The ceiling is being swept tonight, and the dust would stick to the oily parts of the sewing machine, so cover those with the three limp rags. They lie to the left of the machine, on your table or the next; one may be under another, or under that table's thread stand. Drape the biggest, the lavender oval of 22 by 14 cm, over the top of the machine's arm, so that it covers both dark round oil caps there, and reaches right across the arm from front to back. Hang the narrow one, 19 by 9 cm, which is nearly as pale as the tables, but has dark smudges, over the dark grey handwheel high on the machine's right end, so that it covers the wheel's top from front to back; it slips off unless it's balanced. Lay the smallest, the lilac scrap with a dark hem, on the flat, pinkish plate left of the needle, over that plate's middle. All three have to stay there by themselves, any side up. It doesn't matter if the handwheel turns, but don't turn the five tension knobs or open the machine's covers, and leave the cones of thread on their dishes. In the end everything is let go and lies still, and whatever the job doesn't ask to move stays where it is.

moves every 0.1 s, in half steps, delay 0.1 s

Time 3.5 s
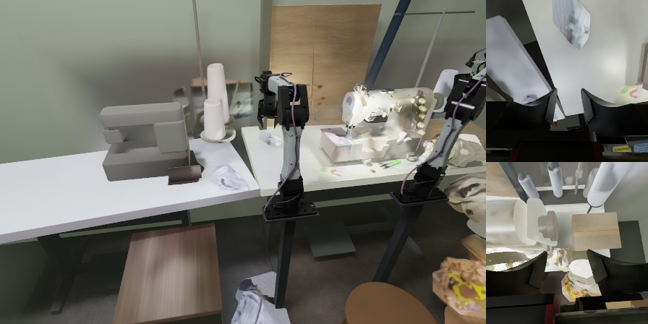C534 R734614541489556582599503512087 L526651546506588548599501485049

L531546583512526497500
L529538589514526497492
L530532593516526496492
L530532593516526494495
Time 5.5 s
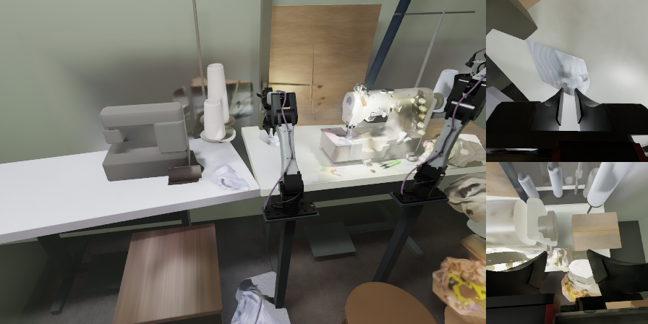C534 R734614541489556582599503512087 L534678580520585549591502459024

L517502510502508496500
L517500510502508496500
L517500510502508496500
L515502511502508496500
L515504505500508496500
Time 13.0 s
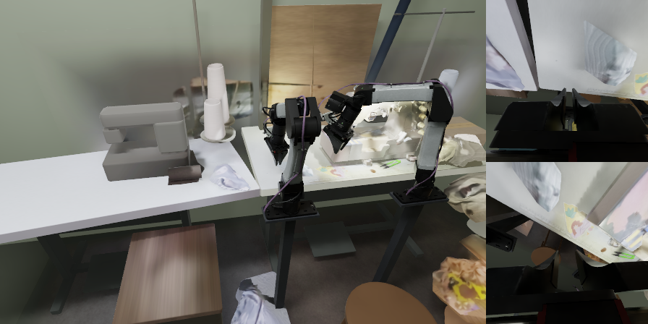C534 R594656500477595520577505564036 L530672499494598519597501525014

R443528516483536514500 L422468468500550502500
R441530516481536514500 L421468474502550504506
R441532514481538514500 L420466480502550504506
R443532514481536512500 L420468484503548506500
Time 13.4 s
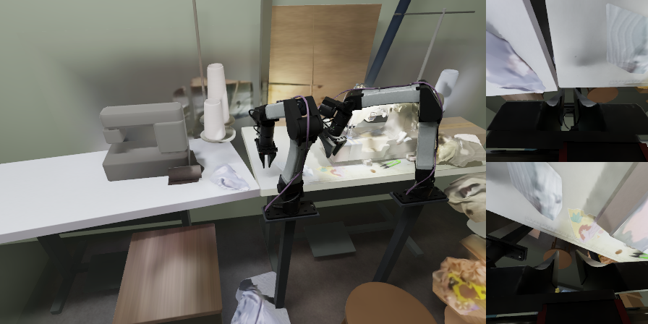C534 R587663502477596516586512550036 L516671495498598518600501506022

R445534514481536512500 L418478486501546508500
R443534514481536512500 L418490486499544508500
R445532516481536512500 L418494486499542510500
R455520513487528509500 L439490494499532510500
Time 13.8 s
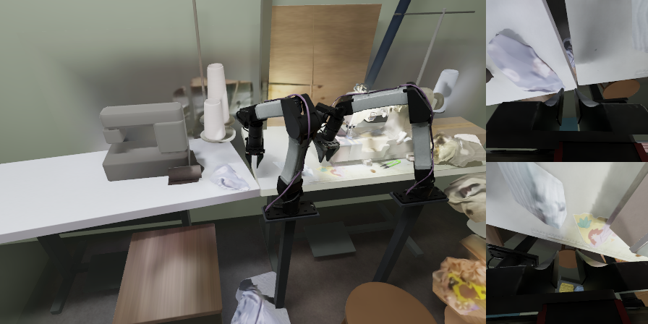C534 R581670503477597511592517535036 L503671492499598517599503489022

R461514512487524509500 L446488502503528512500
R465510510489522509500 L448490507505524514500
R467512511489520509500 L444492508505518514500
R471514511491518507500 L447492509505516514500
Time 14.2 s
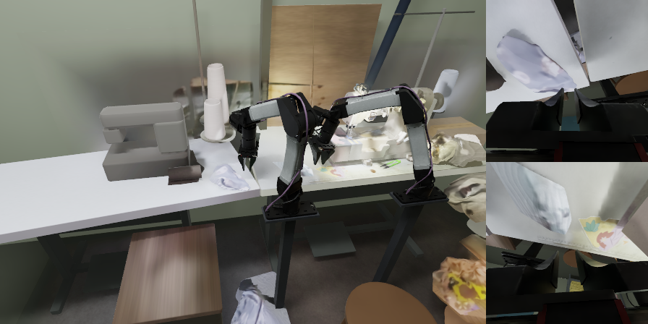C534 R577673504476597509595521525036 L497672490499599516597505478022

R473510511490516505500 L453490511505514514500
R475506509492514505500 L455486511505510514500
R477504508492512505500 L459484510505508514500
R481506508494512505500 L461484508505506512500
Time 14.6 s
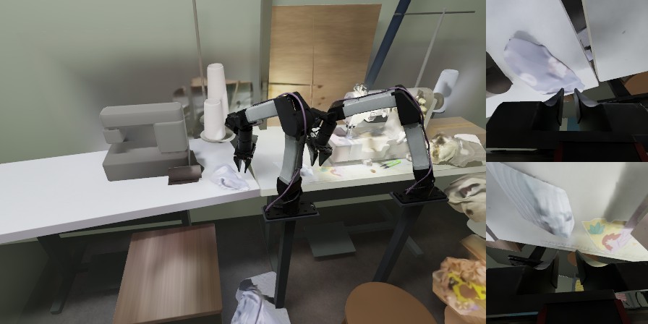C534 R575675504476597508596522519036 L493674491498599517596507472022

R481506510494510505500 L461484508503506512500
R481506510494510505500 L460484506503506512500
R483506510494510505500 L467484507503506512500
R485502508494508505500 L473482507503504512500
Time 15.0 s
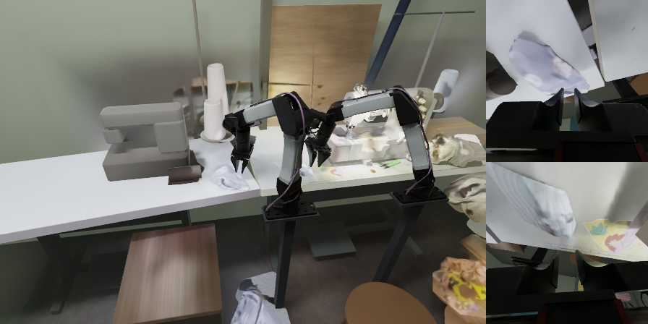C534 R574677504475597507596523516036 L490675491497598517595509470022

R487500507496506504500 L477480506503502510500
R489500507496504502500 L478482504503500510500
R491500507496504502500 L480482504503500508500
R491500507496504502500 L480482504503498508500
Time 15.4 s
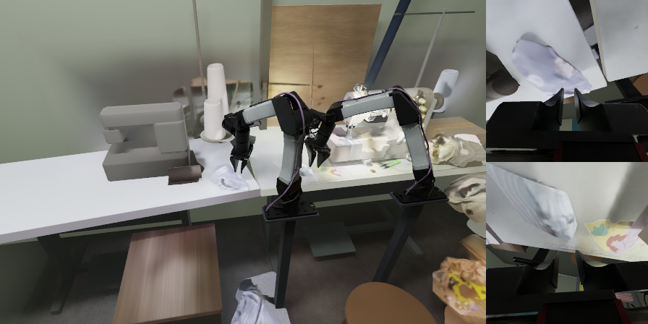C534 R574677505474596507596524515036 L489674491496598518594509468022

R492500505 L482482502503498508500
R494498503 L488488499501498506500
L494492499
L496494498
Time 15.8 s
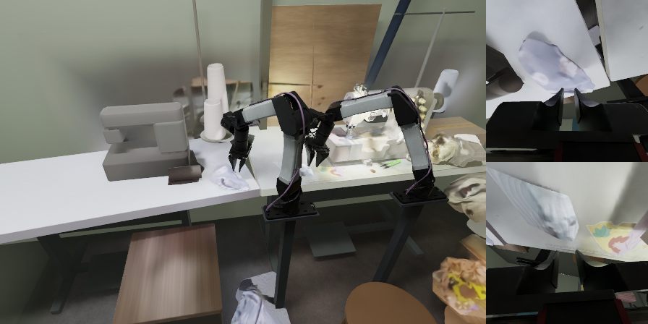C534 R572677505473596506596526513036 L487673492494598519594512469022

L498494500
R504502500 L500496500
hold
hold
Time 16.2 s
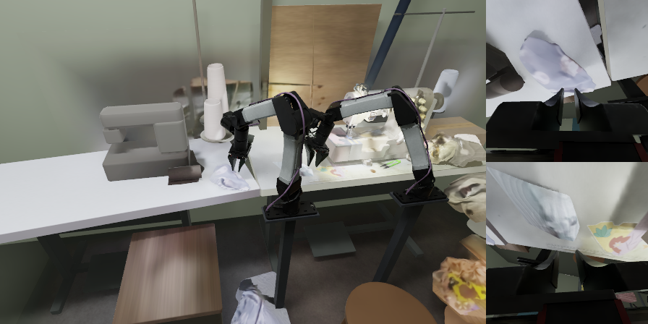C534 R572677506473596506596526513036 L487673492493598519594513469022

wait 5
R505514506500516498500 L497508512505510512493
R507526511500530498500 L494518523510520521493
R508538517500542498500 L493532529513526529488
R510546523502546498500 L497544530511532531492
R504544524504538500500 L491546533511532533486
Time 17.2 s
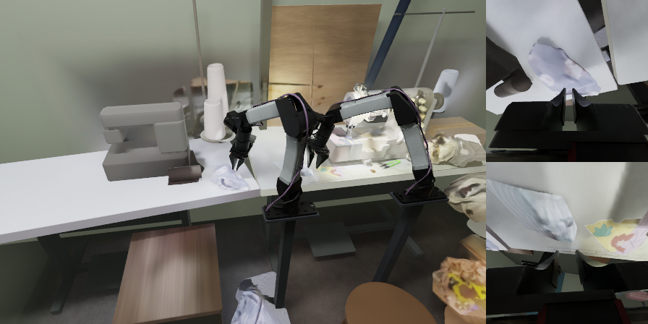C534 R573680506475597506597525498036 L486675495484595525589525462008

R500540522508526501500 L486540536511530533491
R500532518508516501500 L485526530511522525500
R500532516508510499500 L488522523508516517500
R501530514508506499500 L491524515505510512500
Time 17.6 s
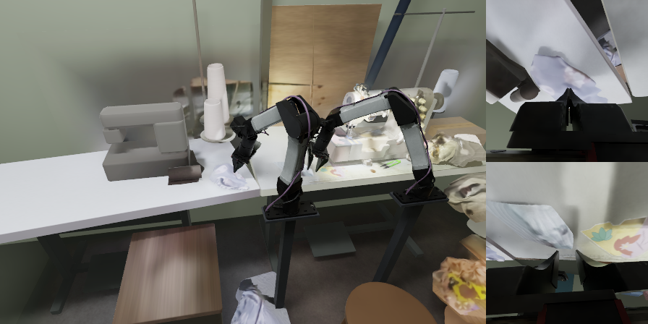C534 R573684507475596509596526489036 L485678499476592532581537454000

R503532514508506497500 L499530508503508508500
R507528511508504497500 L504530502500506504500
R507522511508504497464 L506534501
R509522509508504495464 L508538499
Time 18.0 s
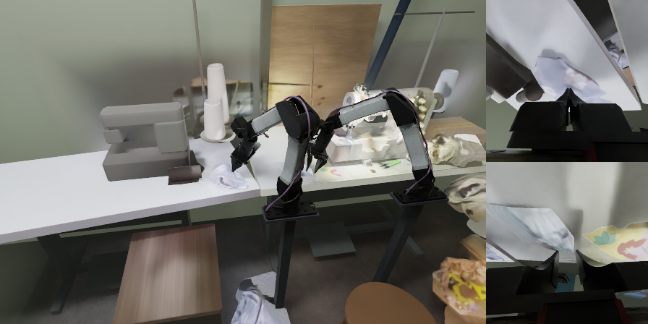C534 R572685508473596510595528489019 L484679500474590535579541454000

R515524507505504493481 L510542497
R513520507505504493492 L512542495494504499500
R513516507505504493492 L511540493494504497500
R511514507506502495492 L513540491492504497500
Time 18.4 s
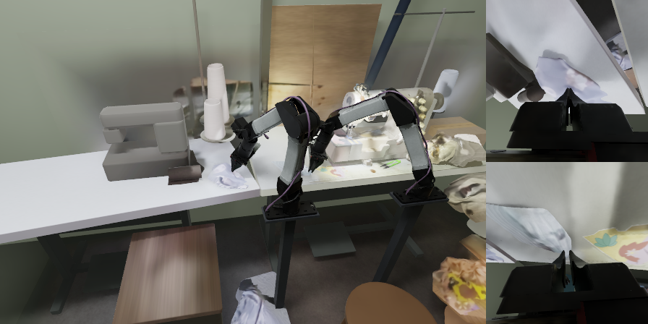C534 R572687508474596510595527488009 L483680501472589536578543455000

R511512507506502495492 L513540491492504497500
R511512507506502495492 L513540489491504495500
R511510507505502493492 L515540488491504495500
R511508505503502494492 L515536488491504495500
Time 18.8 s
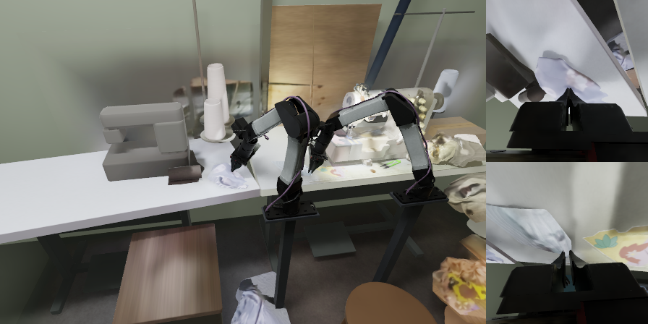C534 R572687508474596510595528488009 L482681501471589537577544454000

R511506505503502494492 L517530488493502493500
R511506505503500494492 L517524486493502493500
R511506505503500494492 L517522486493500491500
R510506503 L517522486493500491500
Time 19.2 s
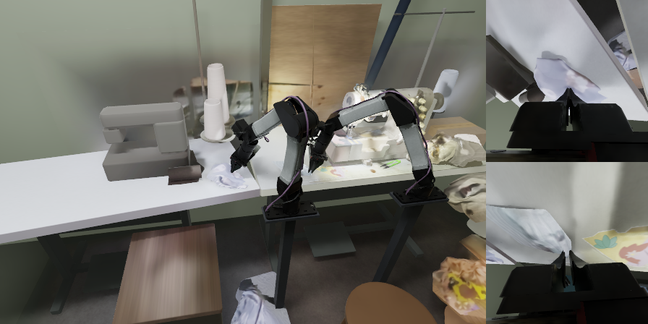C534 R572687508474596511595527488009 L482682501470588537576545453000

R508506503 L516520484493500491500
R508506501 L518520484493500491500
R508506501 L518520484493500491500
R508506501 L518520484493500491500
R508506501 L516520484493500491500
R508506501 L516520484493500491500
R508506501 L518520484493500491500
R508506501 L518520484493500491500
R508506499 L518520484493500491500
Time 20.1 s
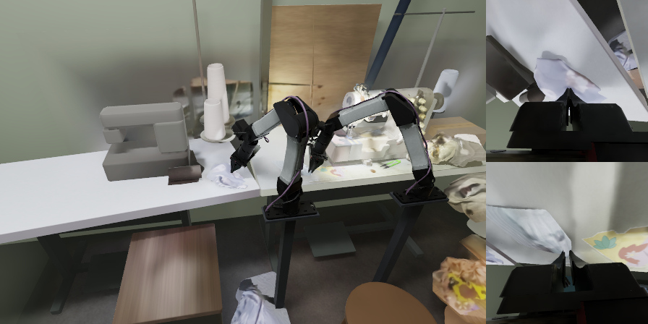C534 R572687509474596512595527487009 L482682501470588537576546453000

R508506499 L518520484493500489500
R508506499 L518520484493500489500
R508506499 L516520484493500489500
R508506499 L517518486493500491500
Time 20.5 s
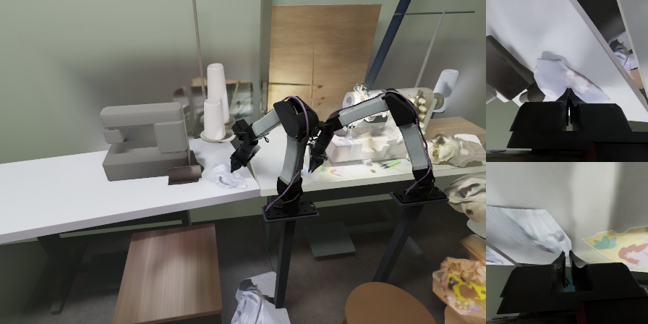C534 R572687509474596512595527487009 L482682502470588537576546453000

R508506499 L517518486493500491500
R508506499 L517518486495500490500
R508506499 L517518486495500490500
R508506499 L517518486493500491500
R508506499 L516520484493500489500
R508506499 L516520484493500489500
R508506499 L517518486493500491500
R508506499 L517518486495500490500
R508506499 L517518486495500490500
R508506499 L517518486495500490500
R508506499 L516518484493500489500
R508506499 L516520484493500489500
R493460495498498498492 L518492482490492481500
R479416490496498502492 L520462478487486471500
R467388489491498511492 L523456471484480465500
R458374482482496524492 L523454470486476465500
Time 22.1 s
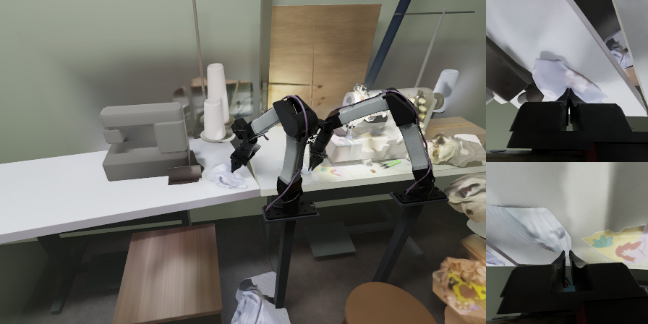C534 R571682511475596515595527487009 L484680500476592531580537452000

R461378474477494529492 L519460468489474469500
R460372464469492535492 L519470466491472471500
R454356464466492544492 L520474462491470471500
R452352467467492548492 L519478466493470475500
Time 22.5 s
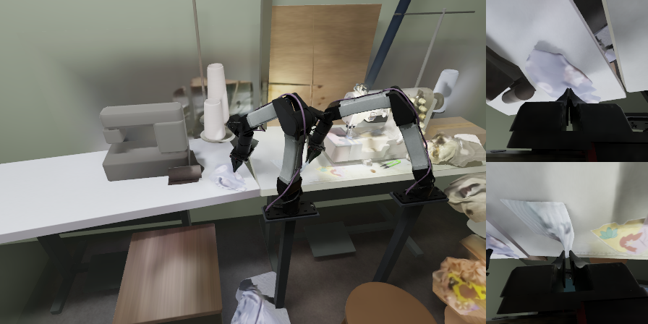C534 R567674512469595511594532485009 L486678495486597522589522460000

R454342464467492552492 L515482470494472477500
R462360464472490543492 L510480483498480484500
R460348464473490547492 L509484485498480484500
R460344464473490549492 L507484485501480486500
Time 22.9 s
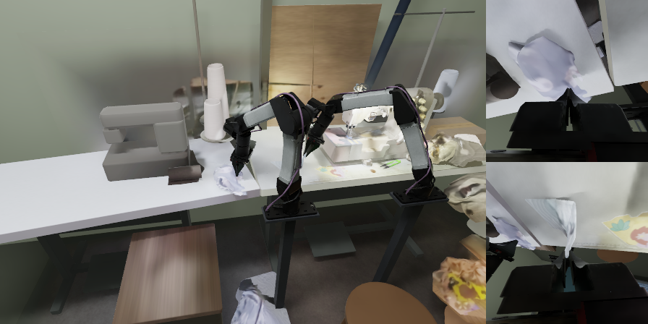C534 R564665512459591503589541481009 L489679490493599516594512468000

R468360463476490543492 L503482492501484488500
R471346469477492547492 L502490496503488492500
R477360468480492540492 L498486504504490496500
R477342472481492546492 L498496504506492497500
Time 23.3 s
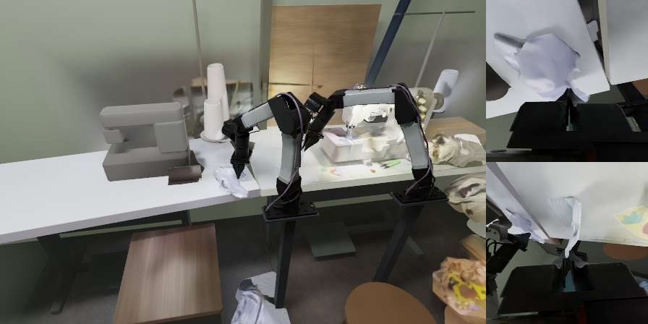C534 R561658512451587498585547477009 L489681488496599513596508472000

R479356472484492540492 L498494504506492497500
R479338472483492546492 L498506502506492497500
R481354470484492542492 L498504502506492497500
R487370467486490538492 L498502502506494497500
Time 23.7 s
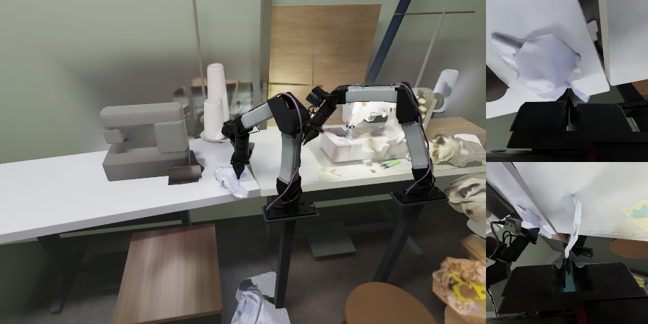C534 R560651513445583496581553473009 L489682488496599513596508472000

R491354475488494539492 L500506502506494497500
R492334485489498545492 L500512502506494497500
R492338483490496543492 L500512502504494498500
R494352477492494539492 L504510500504494496500
